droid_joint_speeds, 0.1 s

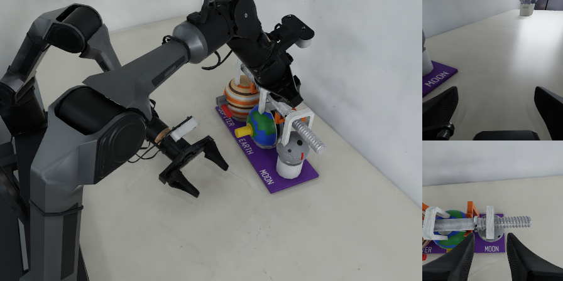R joints 25 115 -114 -18 62 35, 499 -138 254, 58 -5 -81, -10 -99 -1, 39. L joints -39 135 -58 33 -60 -10, 340 -103 47, 37 -90 -25, -92 -38 0, 95. Camera 126 -558 669, 31 64 -71, 89 -45 -1

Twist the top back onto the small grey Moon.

[0.07, -0.13, 0.10, -0.03, 0.07, 0.06, 0.60, 0.00, 0.00, 0.00, 0.00, 0.00, 0.00, 0.04]
